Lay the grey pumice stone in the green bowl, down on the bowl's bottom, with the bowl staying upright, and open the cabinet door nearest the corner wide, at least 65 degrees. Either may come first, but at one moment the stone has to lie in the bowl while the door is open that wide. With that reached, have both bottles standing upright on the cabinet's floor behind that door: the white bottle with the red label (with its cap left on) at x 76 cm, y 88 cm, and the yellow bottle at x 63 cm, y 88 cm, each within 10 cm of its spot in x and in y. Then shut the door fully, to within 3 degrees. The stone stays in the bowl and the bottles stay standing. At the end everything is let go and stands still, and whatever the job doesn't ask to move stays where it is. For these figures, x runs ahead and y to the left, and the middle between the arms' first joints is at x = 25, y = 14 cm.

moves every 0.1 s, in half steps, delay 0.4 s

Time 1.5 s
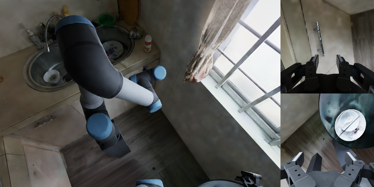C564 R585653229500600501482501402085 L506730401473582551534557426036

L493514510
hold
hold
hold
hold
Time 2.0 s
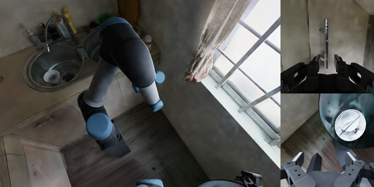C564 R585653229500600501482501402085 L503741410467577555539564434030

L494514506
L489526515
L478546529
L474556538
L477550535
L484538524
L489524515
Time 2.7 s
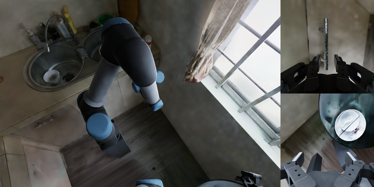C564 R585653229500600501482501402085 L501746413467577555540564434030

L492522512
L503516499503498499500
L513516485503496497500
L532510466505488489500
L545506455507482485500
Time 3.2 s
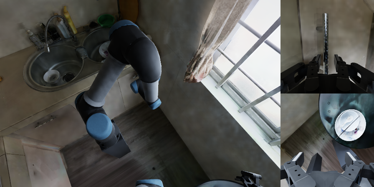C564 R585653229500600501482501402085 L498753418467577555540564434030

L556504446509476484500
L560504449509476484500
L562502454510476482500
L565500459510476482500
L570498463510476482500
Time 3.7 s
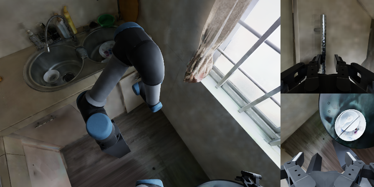C564 R585653229500600501482501402085 L506754410467576555553564444030

L573498468510476482500
L565494472509480484500
L556490475509482486500
L539466470504490493500
L527446467
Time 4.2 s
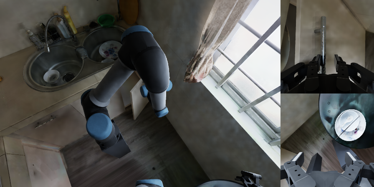C564 R585653229500600501482501402085 L519755403466577555569560459030

L501418475499502497500
L481408488
L456422501493500483500
L444446506488500471500
L422474516479500454500
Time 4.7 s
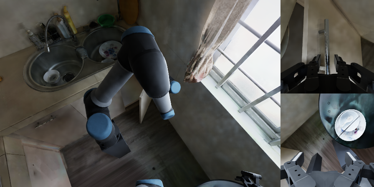C564 R585653229500600501482501402085 L527746396466576555575557467030

L411482518477500445500
L407490521474500442500
L415494518477500445500
L439520515483502459500
L455546509487500473500
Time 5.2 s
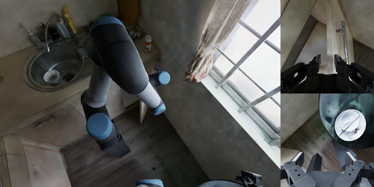C564 R585653229500600501482501402085 L513735398488588546586532462030

L483568501495500490500
L495572494
L519550481503502499500
L525526472
L542504461503500497500
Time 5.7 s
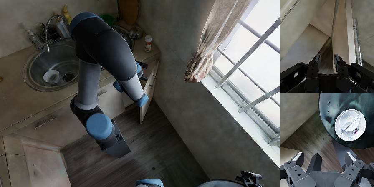C564 R585653229500600501482501402085 L500742402515593535592500460030

L550502453505500497500
L569502440509500497500
L582504431511502497500
L595504431512500495500
L599504437512500495500
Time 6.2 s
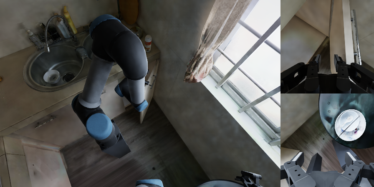C564 R585653229500600501482501402085 L506746395517591537592500460030

L602502448512500495500
L605502453512500495500
L592502466509500497500
L579502474508500496500
L560502483507500498500
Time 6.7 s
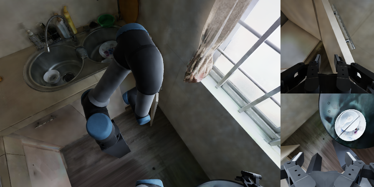C564 R585653229500600501482501402085 L527746382520587545591500459030

L550502486
L527502494
L513502498
hold
hold
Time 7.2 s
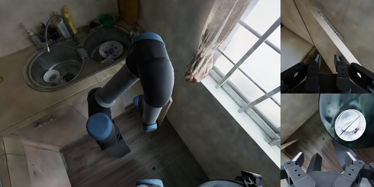C564 R585653229500600501482501402085 L544746376522583551591500460030

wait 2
L487484507500498500500
L475468513503496499500
L445430529503490499500
L425404539503486499500
L409378551500482500500
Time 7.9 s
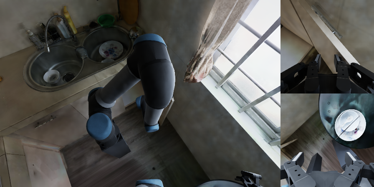C564 R585653229500600501482501402085 L545745376522583551592500460030

L406374553501480498500
L401376557501480498500
L396380558503480499500
L389394566502482501500
L384404571503480499500
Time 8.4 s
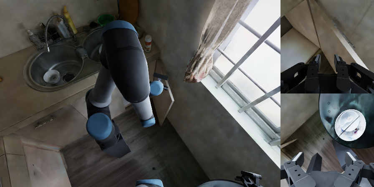C564 R585653229500600501482501402085 L530725385517583554595500470030

L376424583503480499505
L372436588504480499505
L370458594504482501509
L370468596504482499500
L369480599504484499508
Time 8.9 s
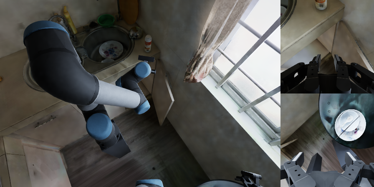C564 R585653229500600501482501402085 L501701402507581558599500487033

L368486601504484499500
L368490601504484501508
L370490602504482499505
L370490600504484499508
L368490601504484499505
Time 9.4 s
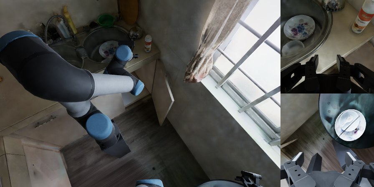C564 R585653229500600501482501402085 L472695424499579561600501501044

L366490601504484501509
L368490601504482501505
L368492601504484501509
L368492601504484499500
L369498604504486499507
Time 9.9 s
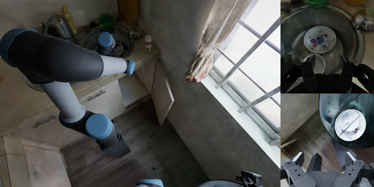C564 R585653229500600501482501402085 L442692447491577563599501514055

L373502605504486499500
L378514611502488501505
L381520614502490501500
L393532615
L402540612
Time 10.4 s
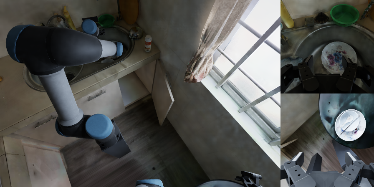C564 R585653229500600501482501402085 L415690469484575564597500525065

L429536587
L449528564
L477516528
L488510511
L499504497
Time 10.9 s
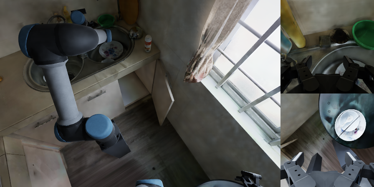C564 R585653229500600501482501402085 L392696494480574564596500529067

hold
hold
hold
L495518515500504500500
L492534531502510501500
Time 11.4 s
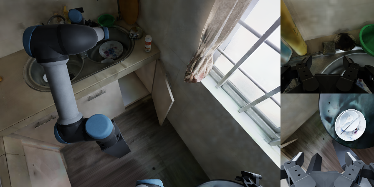C564 R585653229500600501482501402085 L389698497481574564596500529067

L487560555504516501506
L484572566504518501506
L485570562502512501505
L488558551
L493542536
L492536531
L497520518502500501460
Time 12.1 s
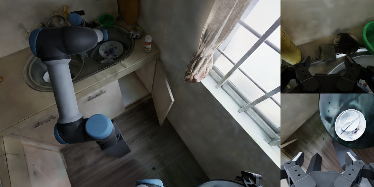C564 R585653229500600501482501402085 L386710508487573567598500519073

L498510508502500501460
L500500500500500500460
L500500500500500500460
L500502500500500500460
L500500500500500500460
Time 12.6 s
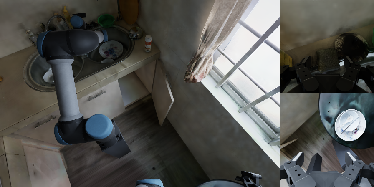C564 R585653229500600501482501402085 L385717514487573568598500519055

L500502500498500499460
hold
hold
hold
hold
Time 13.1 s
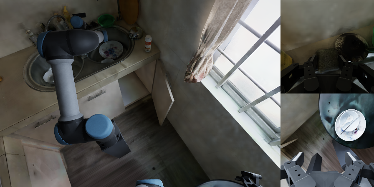C564 R585653229500600501482501402085 L385717514487573567598500519046

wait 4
L501480498
L503462497
L515434500
L527420506504498501490
L560430523506496502490
L585452537508494502490
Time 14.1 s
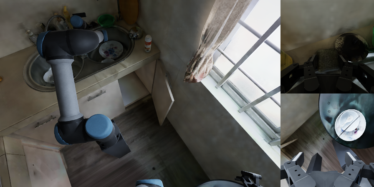C564 R585653229500600501482501402085 L385714514487573567598500519046

L617474555510492501490
L630482566512490502490
L634490569512490502490
L628494565510490503490
L596494549508492502490
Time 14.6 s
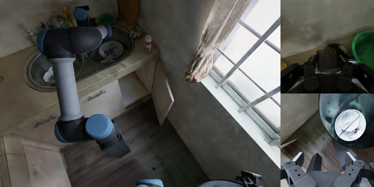C564 R585653229500600501482501402085 L402704521484570569597500523046

L571496535506494502490
L533496516
L516498509
hold
hold
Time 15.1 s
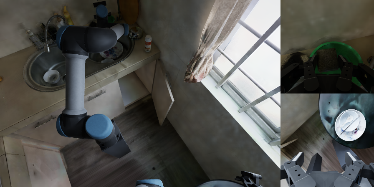C564 R585653229500600501482501402085 L425703532478566572596500529046

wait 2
L499512510500494500490
L495528522498488499490
L494544525492486498490
L495548524487488496490
L498540512483492493490
L498530506483496493490
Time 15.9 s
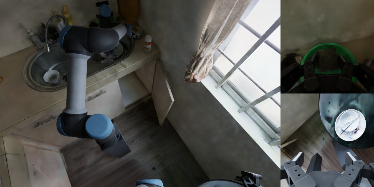C564 R585653229500600501482501402085 L425705534476566571595500532046

L498524499491500495490
L498522499
L498514499500500500514
L498506499498500499513
L498502499500500500513
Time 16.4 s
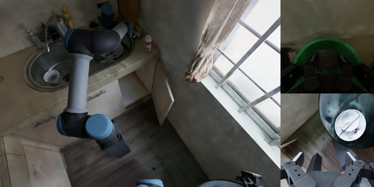C564 R585653229500600501482501402085 L425714537475574562593500537045

L498502499500500500507
hold
hold
hold
hold
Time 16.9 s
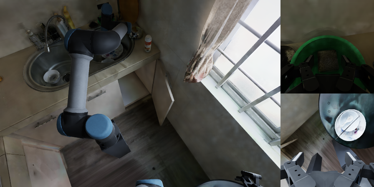C564 R585653229500600501482501402085 L425715537475574562593500537058

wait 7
L505482489510500503500
L510464480517500507500
L528442444520500508500
L544430417520500508500
L563432384513500504500
L573438374508500502500
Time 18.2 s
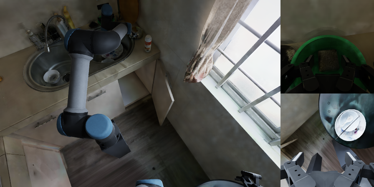C564 R585653229500600501482501402085 L425713534473570566593500537058

L585440369498504499500
L594434374498506499500
L605426386494512498500
L609426392492514498500
L616422404489520496508
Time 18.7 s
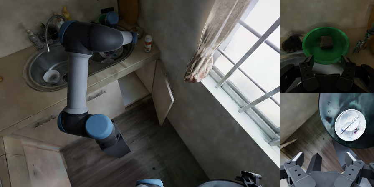C564 R585653229500600501482501402085 L440701507472566570593501536058

L620420410489522496508
L625420413487524496511
L627422414487524496500
L628430410487522494506
L630438406489520495500
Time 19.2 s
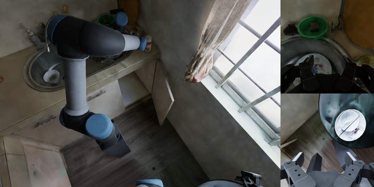C564 R585653229500600501482501402085 L465687484483572567597502523067

L628460397492514498500
L627476395494512498500
L619498394498506499500
L610510396
L582512419
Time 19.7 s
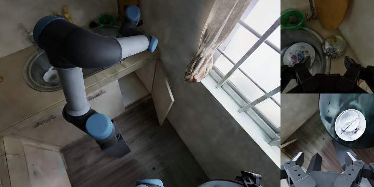C564 R585653229500600501482501402085 L494675463495578562600501508073

L560506441
L527498475
L512494487
L500492500
L501492498
